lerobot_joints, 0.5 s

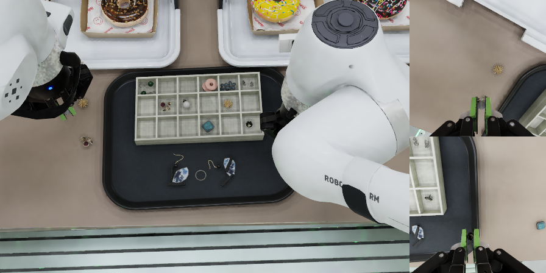R joints 15 -21 26 -152 12 134 33, 302 -148 68, -1 1 -100, -2 -100 -1, 11. L joints -11 -20 -15 -151 -7 133 -48, 366 239 67, 0 0 -100, 49 -87 0, 11. Camera -3 3 866, 37 0 -93, -2 -100 -1
{"right_j1.pos": 15.2, "right_j2.pos": -21.2, "right_j3.pos": 26.2, "right_j4.pos": -152.5, "right_j5.pos": 12.2, "right_j6.pos": 133.7, "right_j7.pos": 33.2, "right_grip.pos": 13, "left_j1.pos": -10.6, "left_j2.pos": -20.2, "left_j3.pos": -15.0, "left_j4.pos": -151.4, "left_j5.pos": -7.0, "left_j6.pos": 132.9, "left_j7.pos": -48.0, "left_grip.pos": 13}

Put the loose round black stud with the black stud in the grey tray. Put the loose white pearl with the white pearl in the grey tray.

{"right_j1.pos": 12.4, "right_j2.pos": -7.9, "right_j3.pos": 30.6, "right_j4.pos": -141.5, "right_j5.pos": 4.8, "right_j6.pos": 135.4, "right_j7.pos": 41.2, "right_grip.pos": 0, "left_j1.pos": -14.6, "left_j2.pos": -13.7, "left_j3.pos": -18.2, "left_j4.pos": -144.7, "left_j5.pos": -5.7, "left_j6.pos": 132.7, "left_j7.pos": -43.1, "left_grip.pos": 0}
